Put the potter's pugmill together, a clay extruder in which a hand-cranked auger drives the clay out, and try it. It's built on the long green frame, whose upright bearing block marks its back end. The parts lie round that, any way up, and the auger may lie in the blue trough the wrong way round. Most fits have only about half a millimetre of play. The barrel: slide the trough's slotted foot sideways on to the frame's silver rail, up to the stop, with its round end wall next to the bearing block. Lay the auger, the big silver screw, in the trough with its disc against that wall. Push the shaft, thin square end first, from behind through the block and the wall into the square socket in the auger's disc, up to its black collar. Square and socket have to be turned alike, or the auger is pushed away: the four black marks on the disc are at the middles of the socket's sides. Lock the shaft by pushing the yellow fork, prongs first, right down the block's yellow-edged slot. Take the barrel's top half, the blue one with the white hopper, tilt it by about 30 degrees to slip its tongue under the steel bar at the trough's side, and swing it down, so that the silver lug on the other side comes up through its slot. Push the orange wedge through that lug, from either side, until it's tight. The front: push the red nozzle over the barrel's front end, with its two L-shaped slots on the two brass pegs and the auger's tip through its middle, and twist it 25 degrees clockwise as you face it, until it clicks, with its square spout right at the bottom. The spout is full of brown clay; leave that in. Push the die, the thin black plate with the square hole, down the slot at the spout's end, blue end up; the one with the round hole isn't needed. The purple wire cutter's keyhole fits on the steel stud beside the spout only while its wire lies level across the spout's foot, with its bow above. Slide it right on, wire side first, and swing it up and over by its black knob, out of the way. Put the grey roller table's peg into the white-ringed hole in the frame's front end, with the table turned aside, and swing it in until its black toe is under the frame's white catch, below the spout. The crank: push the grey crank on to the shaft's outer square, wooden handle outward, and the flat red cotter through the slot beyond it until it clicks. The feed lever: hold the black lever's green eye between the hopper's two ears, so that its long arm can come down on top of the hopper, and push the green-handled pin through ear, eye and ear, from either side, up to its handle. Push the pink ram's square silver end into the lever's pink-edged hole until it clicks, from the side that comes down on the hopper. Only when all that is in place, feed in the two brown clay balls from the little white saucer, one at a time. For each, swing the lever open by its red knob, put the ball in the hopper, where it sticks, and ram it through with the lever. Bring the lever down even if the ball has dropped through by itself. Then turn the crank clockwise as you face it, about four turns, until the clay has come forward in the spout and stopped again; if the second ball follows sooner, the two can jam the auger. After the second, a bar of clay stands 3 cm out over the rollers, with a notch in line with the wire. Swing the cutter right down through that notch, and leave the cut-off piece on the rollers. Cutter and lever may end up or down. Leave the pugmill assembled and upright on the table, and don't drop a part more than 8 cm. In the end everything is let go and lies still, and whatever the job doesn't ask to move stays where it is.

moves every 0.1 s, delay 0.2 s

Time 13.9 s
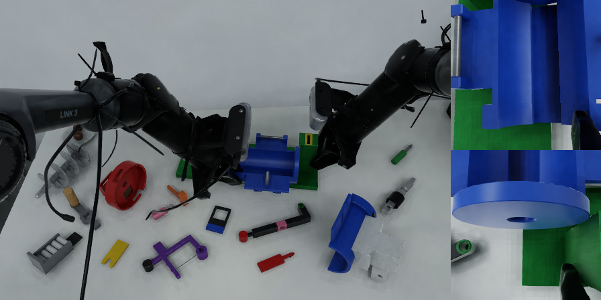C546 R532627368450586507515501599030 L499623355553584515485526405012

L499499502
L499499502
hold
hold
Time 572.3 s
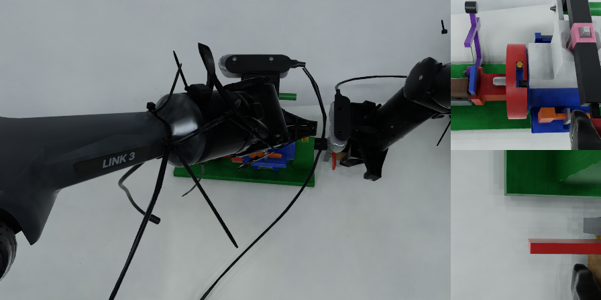C546 R547630370470591529515475596015 L509599358510571570599500486014

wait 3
R500501496
R499501492500499500500
R498499486
R497497482
R497491479
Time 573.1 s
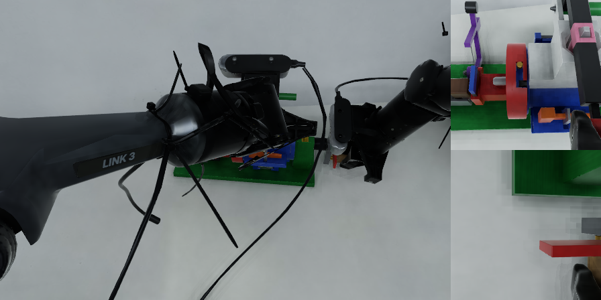C546 R546630368470591529514475596015 L509599358510571570599500486014

R497486479
R498479484
R499474488
R500472496
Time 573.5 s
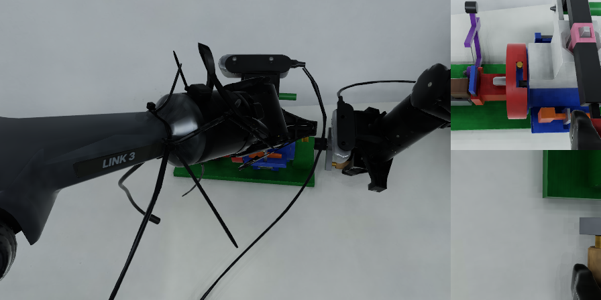C546 R546626362469591529514474596015 L509599358510571570599500486014

R501470504
R502472513
R503474520
R504481526
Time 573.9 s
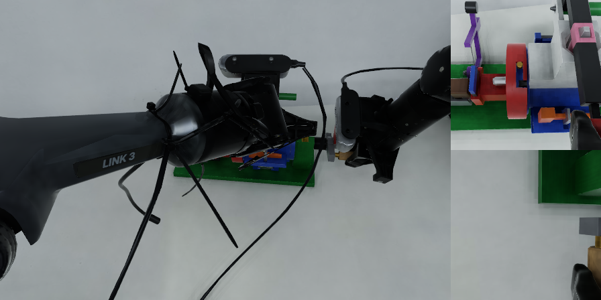C546 R545618361469591529514474596015 L509599358510571570599500486014

R504490528
R504502527
R503508527
R503516524
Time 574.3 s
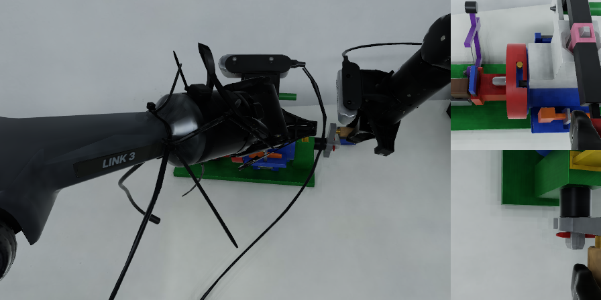C546 R546613369469590530513473595015 L509599358510571570599500486014

R502522519
R501527511
R501530506
R499531497
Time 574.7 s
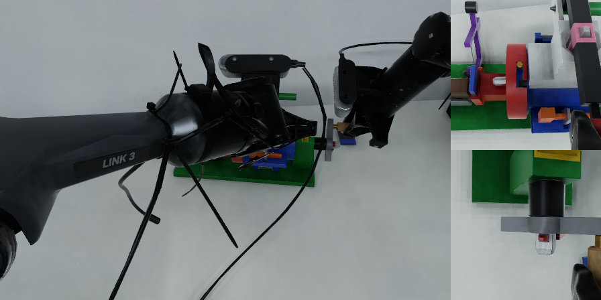C546 R547618376470591529513474596015 L509599358510571570599500486014

R498532489
R497527480
R496523474
R496511471
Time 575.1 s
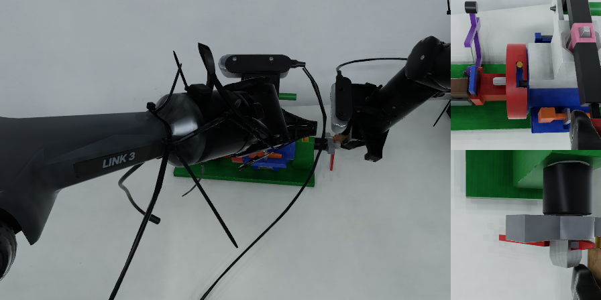C546 R547626375470591530514473595015 L509599358510571570599500486014

R496501474
R497492475
R497486477
R497479482
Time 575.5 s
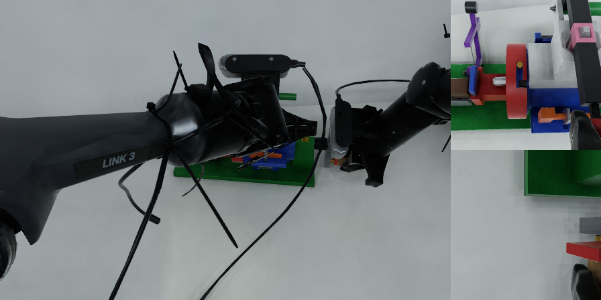C546 R546629366470591529514474596015 L509599358510571570599500486014

R498475487
R500472495
R501470502
R502472512
